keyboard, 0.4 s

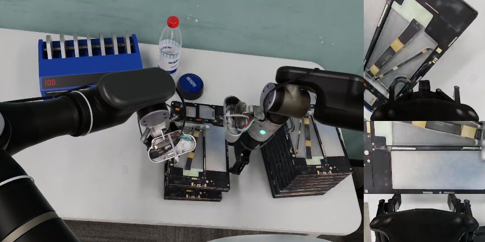R 240 822 420, -18 98 -1, 2 1 100, 70. L 68 825 445, 21 96 16, -79 26 -56, 0. Camera 932, 11 84 53, 99 -13 0

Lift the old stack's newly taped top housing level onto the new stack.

R> d20 r71 w4 q1 L> d21 r71 w2 i1 q1 l1
